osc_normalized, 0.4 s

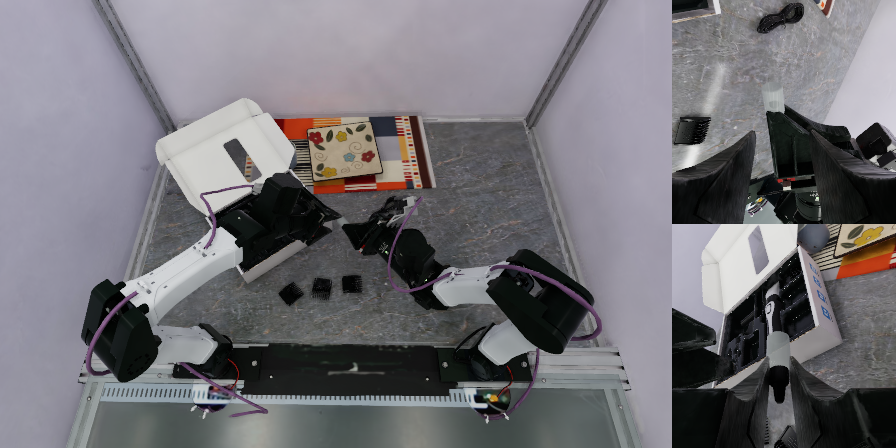R 286 -5 143, 80 60 -8, 38 -59 -71, 15. L 278 41 179, 59 -48 -65, 39 -54 75, 43. Camera -165 -4 944, 49 4 -87, 1 -100 -3

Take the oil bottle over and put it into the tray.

[0.000, 0.000, 0.000, -0.003, -0.002, 0.000, 0.83, 0.003, -0.003, -0.005, 0.000, 0.000, 0.000, -0.01]
